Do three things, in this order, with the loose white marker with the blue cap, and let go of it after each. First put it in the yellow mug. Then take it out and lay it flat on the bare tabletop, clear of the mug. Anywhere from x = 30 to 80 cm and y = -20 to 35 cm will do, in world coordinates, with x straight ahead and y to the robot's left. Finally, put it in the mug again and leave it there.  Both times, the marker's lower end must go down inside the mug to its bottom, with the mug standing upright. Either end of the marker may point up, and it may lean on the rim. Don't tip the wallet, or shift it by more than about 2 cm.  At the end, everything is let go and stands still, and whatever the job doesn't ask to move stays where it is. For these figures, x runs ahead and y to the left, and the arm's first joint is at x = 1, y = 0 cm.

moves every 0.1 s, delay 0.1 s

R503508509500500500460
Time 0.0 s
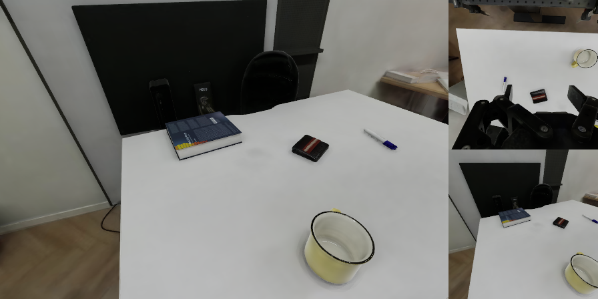C535 R598476310519598508410521461089e650375211

R506516518500500500460
R509525529499501501460
R513531537499501500470
R515531539498501500479
R514532540498501500488
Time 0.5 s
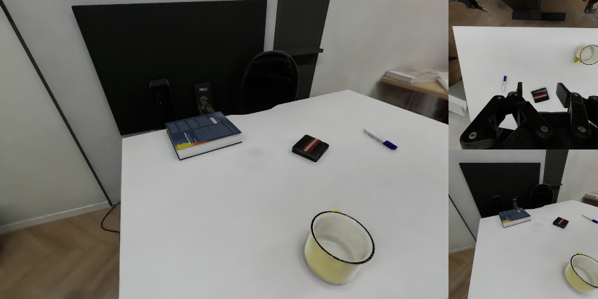C535 R600484318517598508409519463049e647373218

R513531541498501501500
R512530543
R509521534
R509522535498500500500
R509523537
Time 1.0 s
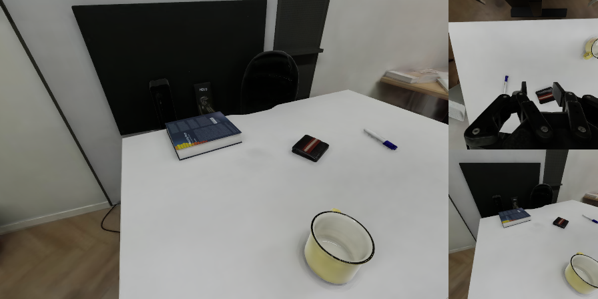C535 R604495329516599505408516465047e641370233

R511527542498500501500
R509522534
R510524536498500500500
R510526538499500500500
R511529542499501501500
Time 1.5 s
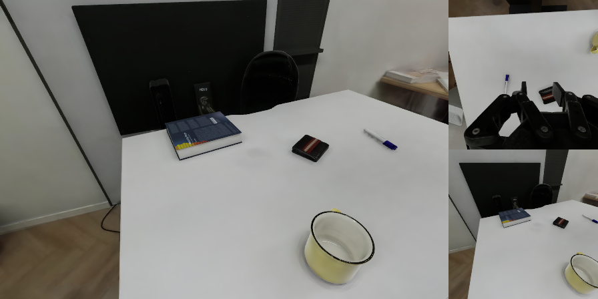C535 R607503339514599503407514466047e639371248

R510523534
R511525535
R511526538499500500500
R512529542
R510523535499500500500
